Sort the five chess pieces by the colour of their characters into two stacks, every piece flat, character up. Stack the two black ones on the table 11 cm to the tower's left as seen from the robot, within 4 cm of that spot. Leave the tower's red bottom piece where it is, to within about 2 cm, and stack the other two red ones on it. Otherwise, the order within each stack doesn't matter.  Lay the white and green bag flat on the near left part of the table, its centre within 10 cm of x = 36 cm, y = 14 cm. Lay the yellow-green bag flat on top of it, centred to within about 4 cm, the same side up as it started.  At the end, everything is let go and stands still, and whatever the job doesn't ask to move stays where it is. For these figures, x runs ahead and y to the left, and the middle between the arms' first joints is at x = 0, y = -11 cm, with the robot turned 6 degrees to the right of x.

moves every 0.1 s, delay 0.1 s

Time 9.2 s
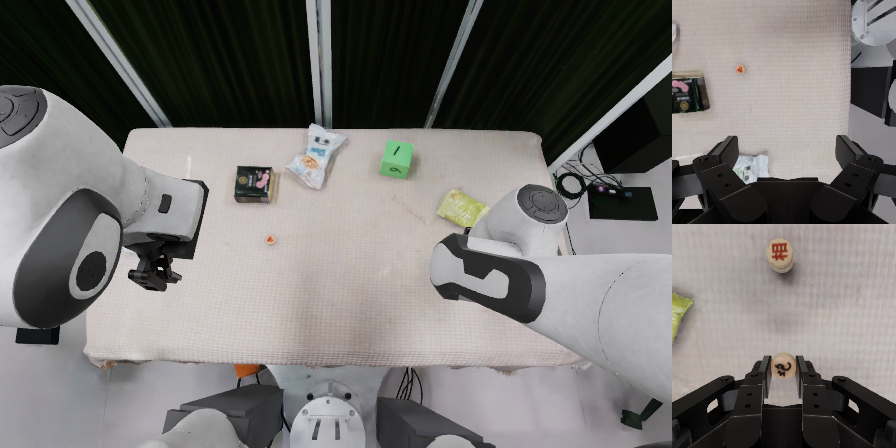C569 R572701300499600498496498400022e562551228 L442638293500600501490501401085e429554174

R495520497
R495518499
R496515500503501499490
R497512501503502499490
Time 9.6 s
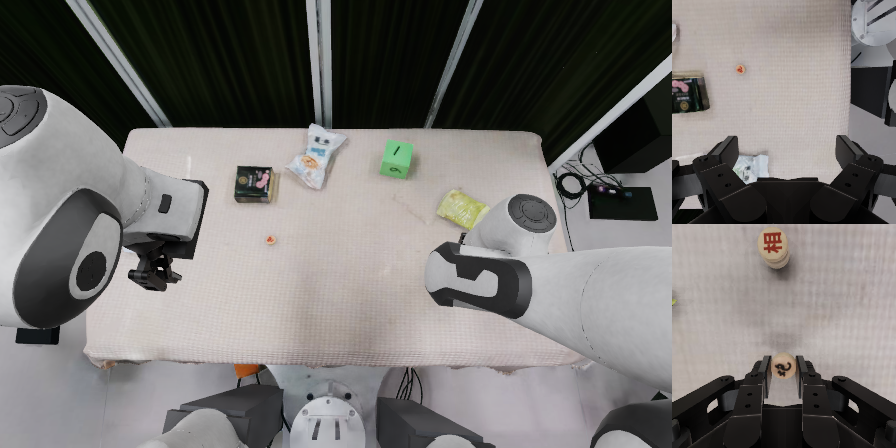C569 R572706299500600497496497400022e562553232 L442638293500600501490501401085e429554174

R497511502503502500490
R497511502503502500490
R497509503503502500490
R497506503503502500490
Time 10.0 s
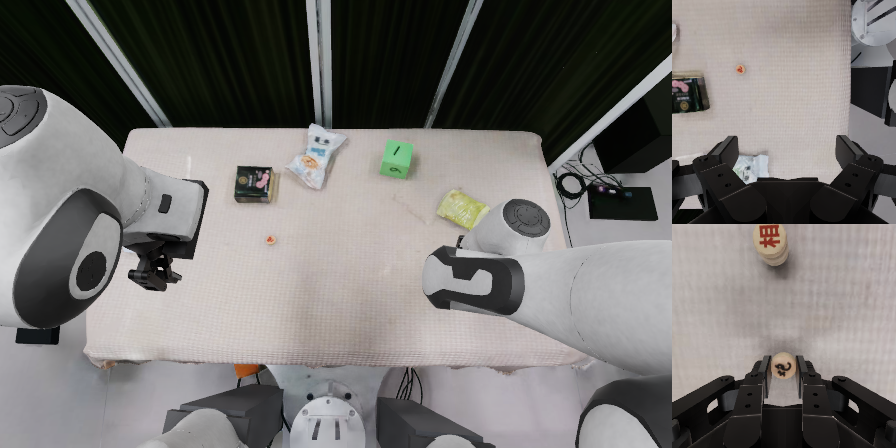C569 R572709299500600497496497400022e562554235 L442638293500600501490501401085e429554174

R498504503503502500490
R498502504503502500490
R498501504503502500490
R498500504503502500490
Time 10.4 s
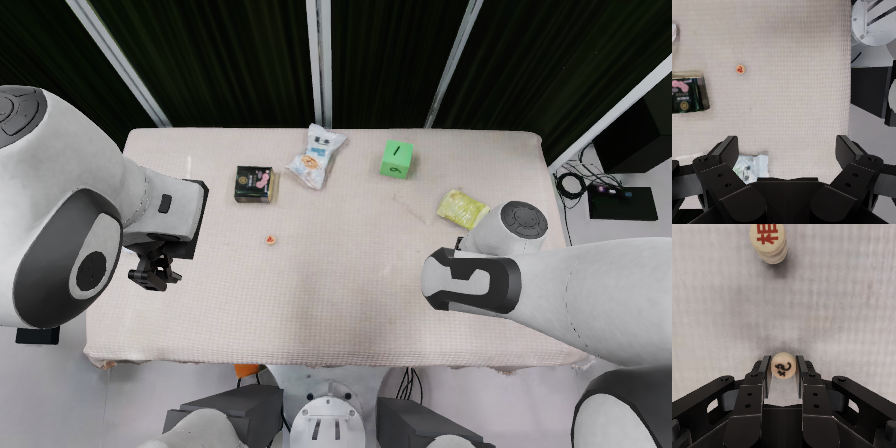C569 R571710299500600498496498400022e562555236 L442638293500600501490501401085e429554174

R498501503
R498501501
R498501499
R499500498
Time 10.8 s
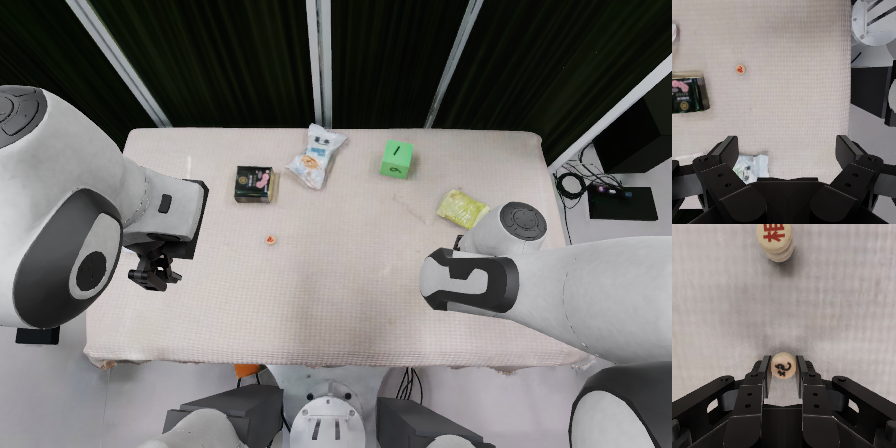C569 R571710300500600500495500400022e562555237 L442638293500600501490501401085e429554174

R500500498
R500499498
R500499498
R500499498
R500499498
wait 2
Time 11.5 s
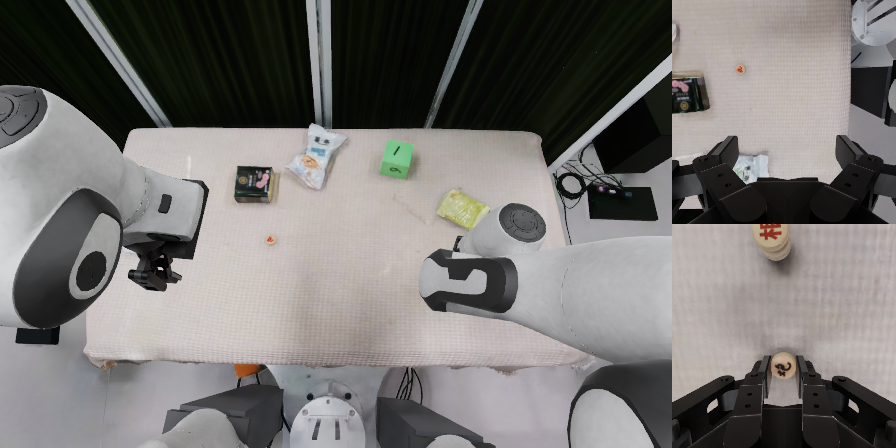C569 R571711300500600500494500400022e562555237 L442638293500600501490501401085e429554174

hold
hold
hold
hold
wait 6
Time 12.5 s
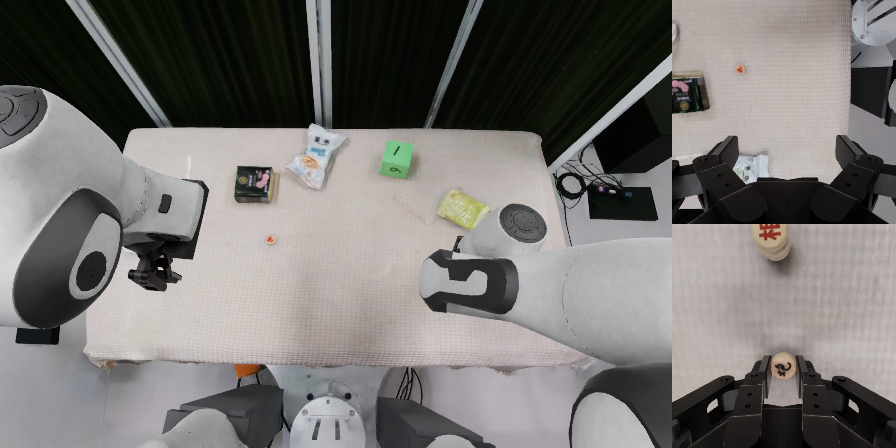C569 R571710299500600500494500400022e562555236 L442638293500600501490501401085e429554174

hold
R500501501
R501501501
R501502501
R501502501
R501502501
R501502501
R501502501500500500522
R501502501500500500522
R501502501500500500522
R501502501500500500513
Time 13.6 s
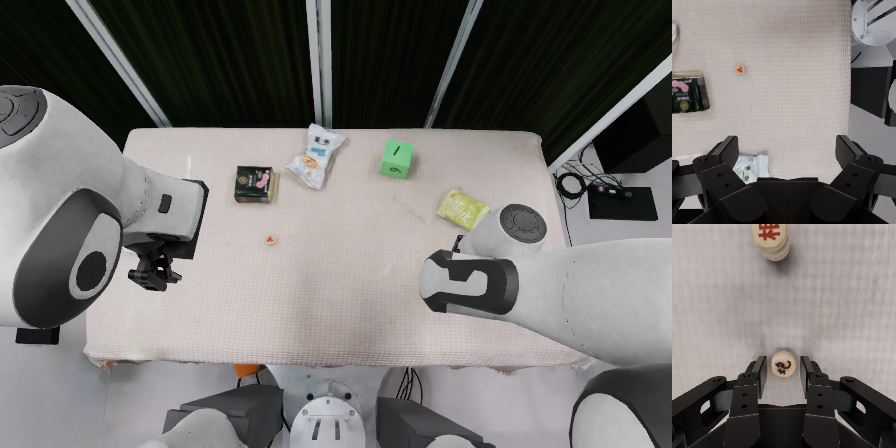C569 R571710299500600500494500400035e562555236 L442638293500600501490501401085e429554174

R501502501
R501502501
R501498501
R501494501
R503482502
R504471502
R518466501
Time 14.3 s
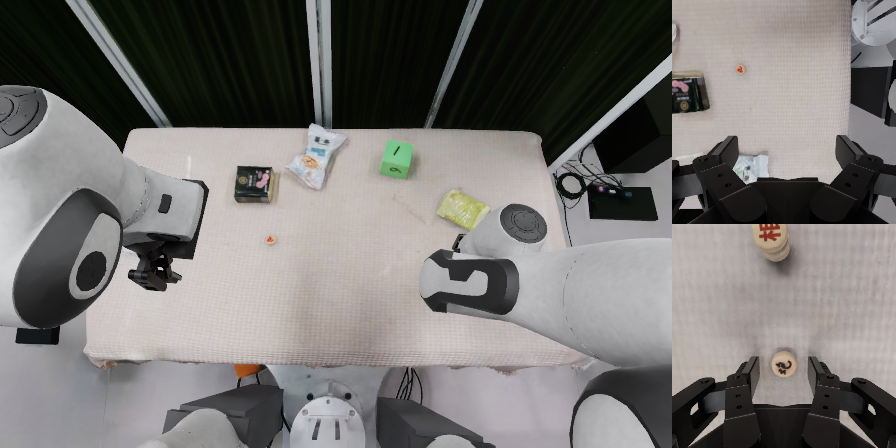C569 R571710300500600501494501400044e562555235 L442638293500600501490501401085e429554174

R530465499
R533471497
R540480496
R539488496498498500500
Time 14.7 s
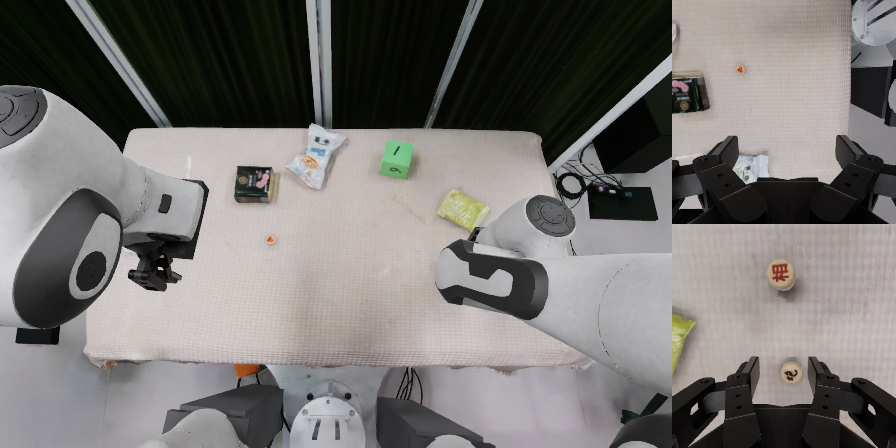C569 R578702301500600502493502400044e563552229 L442638293500600501490501401085e429554174

R537493497497497500500
R529495498497497500500
R524496499497498500500
R519497500497498500500
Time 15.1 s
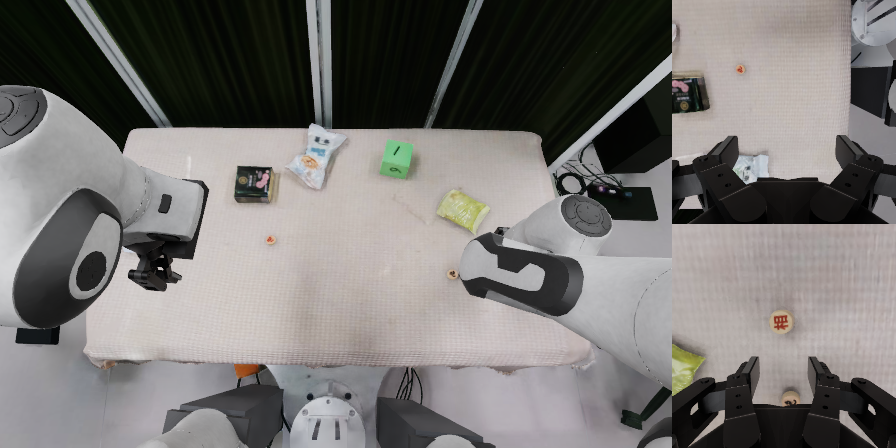C569 R589700300500600502493502400044e566551228 L442638293500600501490501401085e429554174

R517498500497498500500
R515499500497498501500
R514499500497498501500
R512500500498498501500
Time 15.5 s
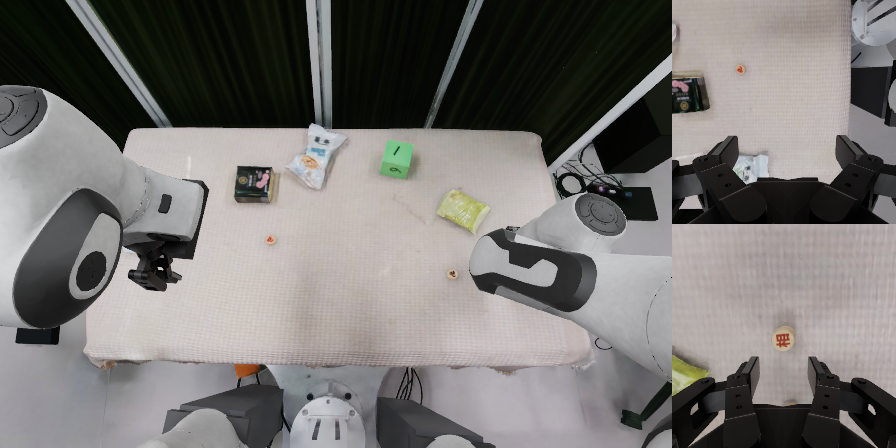C569 R593700300501600502493502400044e567552228 L442638293500600501490501401085e429554174

R512500500498498501500
R511500500498498501500
R510499500
R508499500
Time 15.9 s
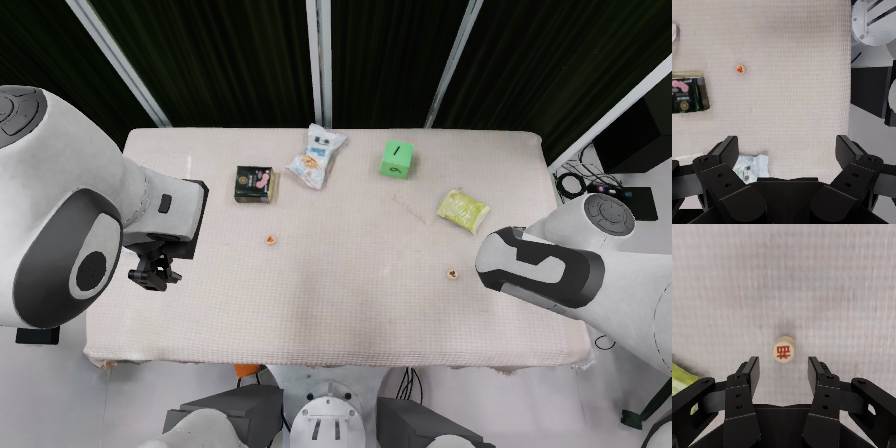C569 R596700300501600502493502400044e567552228 L442638293500600501490501401085e429554174

R505499500
R503499500
R502499500
hold
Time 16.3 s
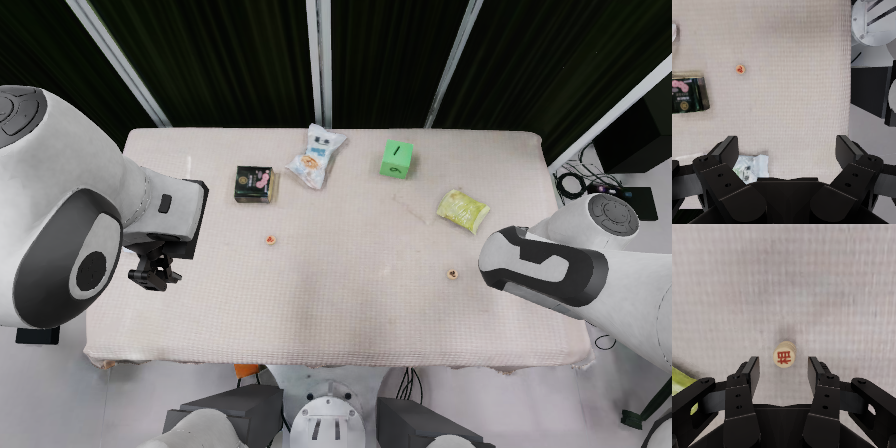C569 R597700300501600502494502400044e568552228 L442638293500600501490501401085e429554174

R502499500
hold
hold
hold
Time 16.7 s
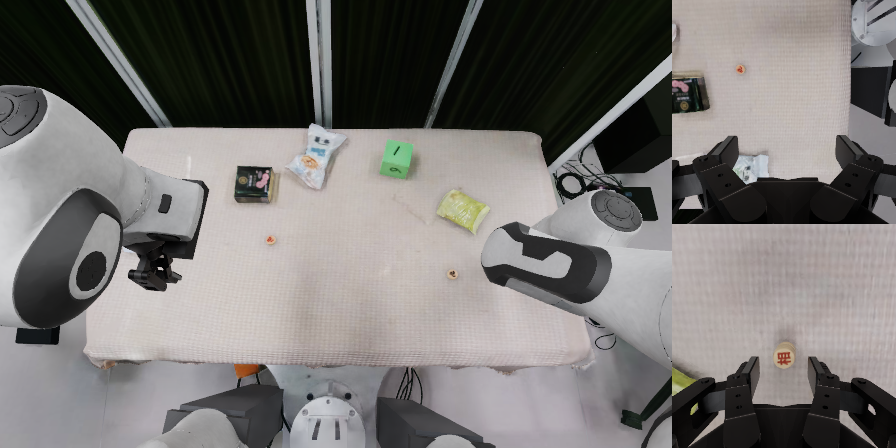C569 R598700300500600500495500400044e568552229 L442638293500600501490501401085e429554174

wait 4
R499502500
R499505500
R499511500
R499515500
R500514502
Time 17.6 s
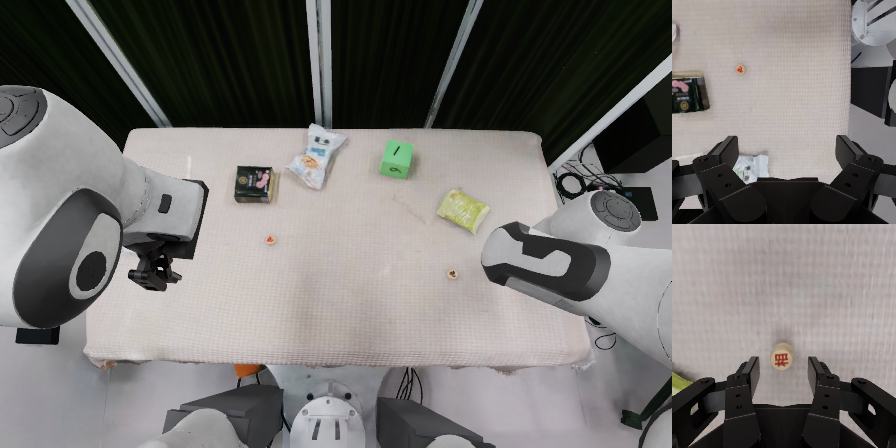C569 R598701299499600499495499400044e568553230 L442638293500600501490501401085e429554174

R500514504
R500513505
R500512506
R499512506
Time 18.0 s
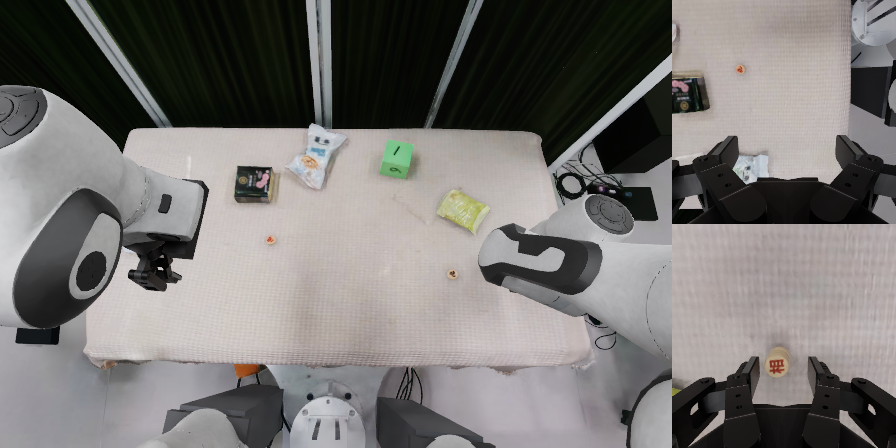C569 R598705299499600498494498400044e569554233 L442638293500600501490501401085e429554174

R499510506
R499509505
R500508505
R500506505
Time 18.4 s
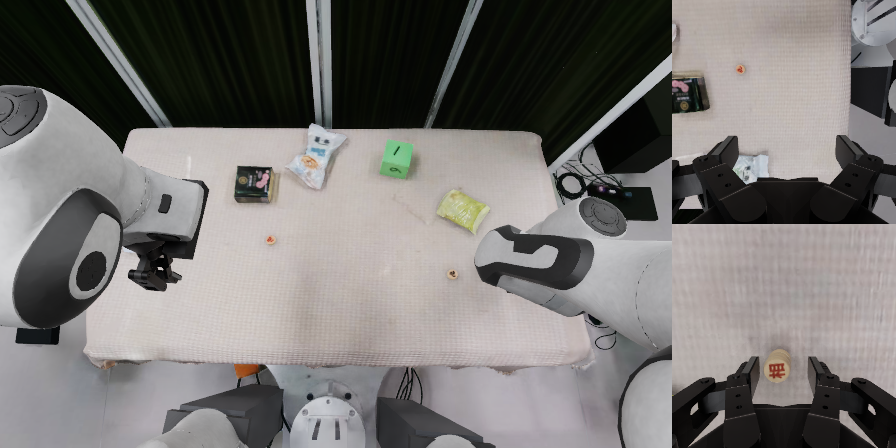C569 R598707299499600498495498400044e569555235 L442638293500600501490501401085e429554174

R500504505
R500503505
R500502505
R500501504
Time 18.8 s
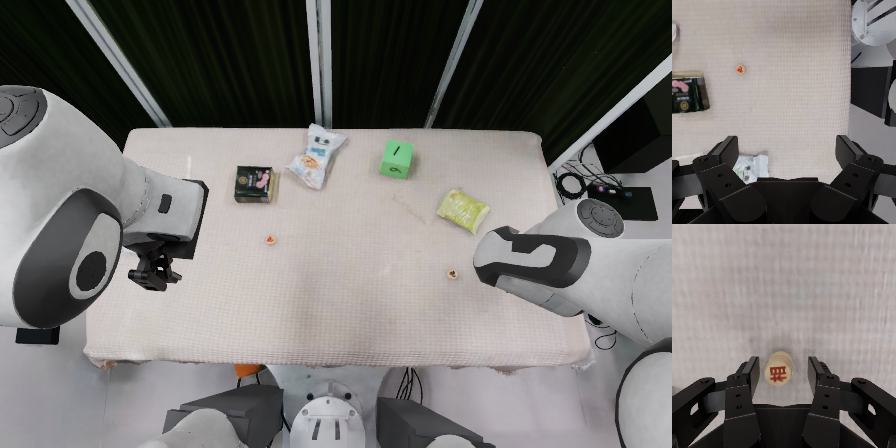C569 R598708299499600499495498400044e570556236 L442638293500600501490501401085e429554174

R499501502
hold
hold
hold
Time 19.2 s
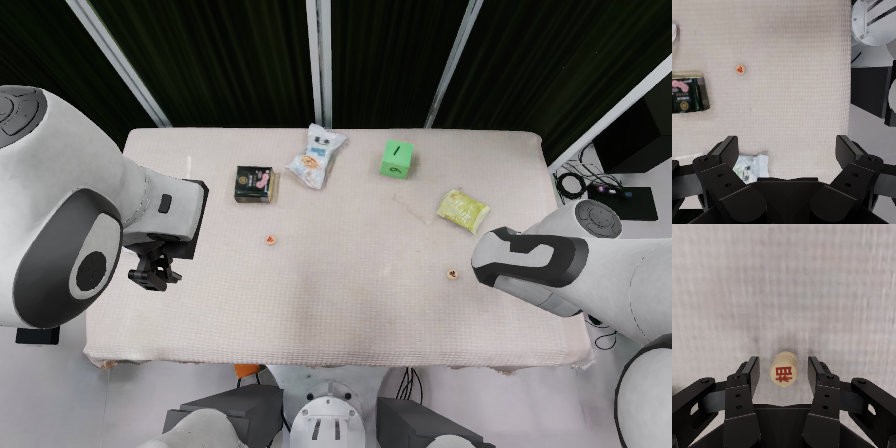C569 R598709300500600500495500400044e570556237 L442638293500600501490501401085e429554174

hold
R500499498500500500469
R500499498500500500469
R500499498500500500472
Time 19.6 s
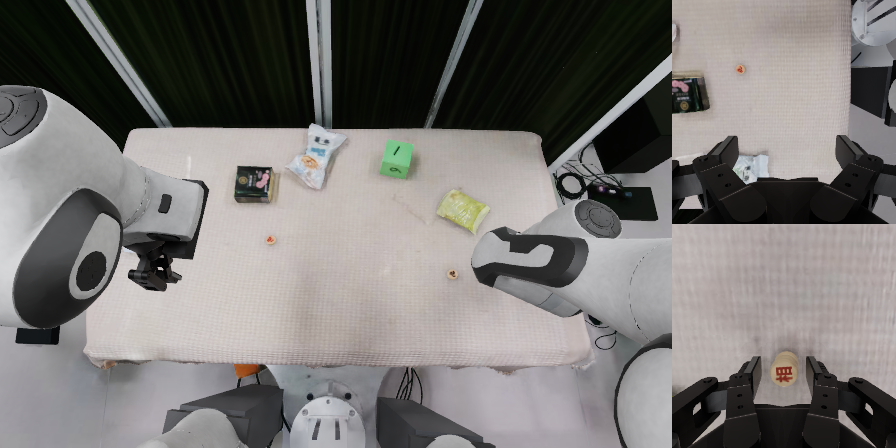C569 R598709300500600500495500400036e570556237 L442638293500600501490501401085e429554174

R500499499500500500482
R499499499500500500490
R499499499500500500491
R499495499500500500491
R499491499
R494483498
R489475498
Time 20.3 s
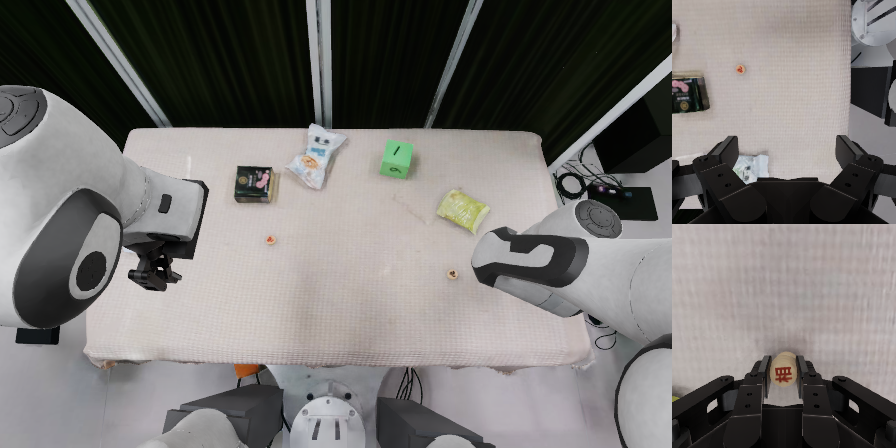C569 R598708300500600500495500400022e570556236 L442638293500600501490501401085e429554174

R474477497
R460481495
R457487494
R452492493497501499490
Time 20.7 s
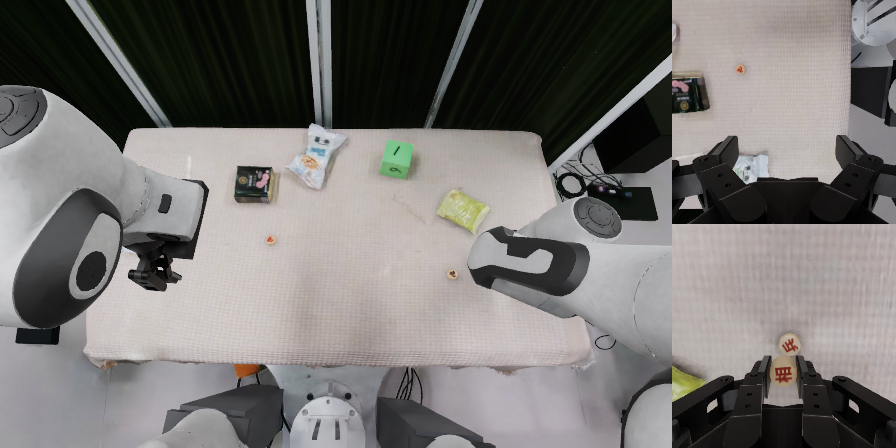C569 R592704301499600502495502400022e567554232 L442638293500600501490501401085e429554174

R455494493497501499490
R458494494497501499490
R471494495
R476496496
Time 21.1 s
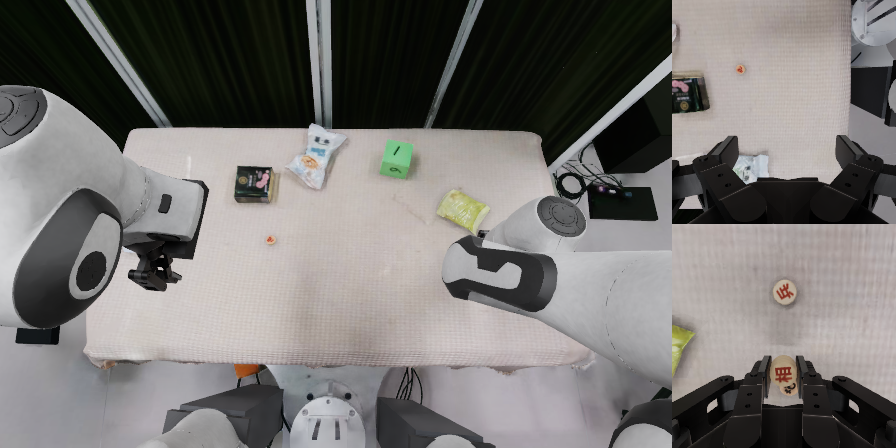C569 R579704301499600501496501400022e564552231 L442638293500600501490501401085e429554174

R481497496
R481499496
R483499496
R488501497
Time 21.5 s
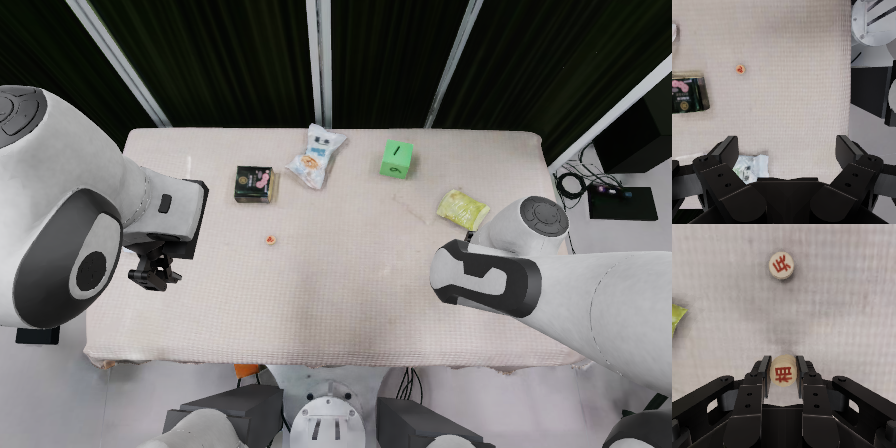C569 R574704300499600500496500400022e562552230 L442638293500600501490501401085e429554174

R493504498
R496506499
R498507500
R498509501
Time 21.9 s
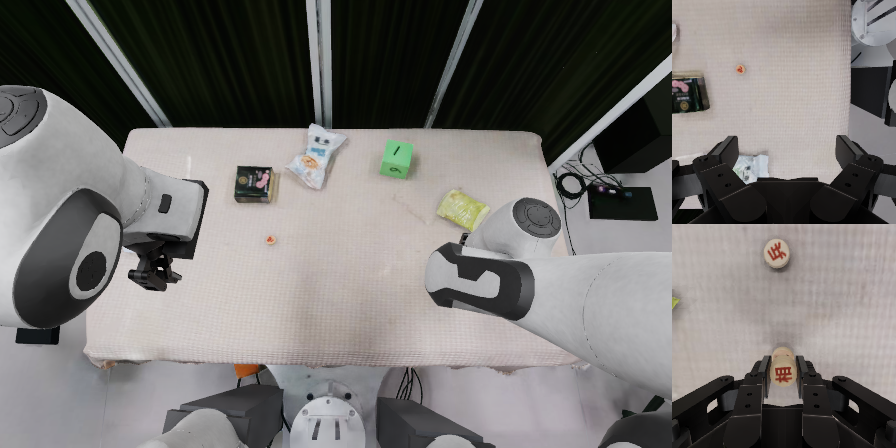C569 R572705299498600500496500400022e562552231 L442638293500600501490501401085e429554174

R498511502
R497509502
R497507502
R497504503
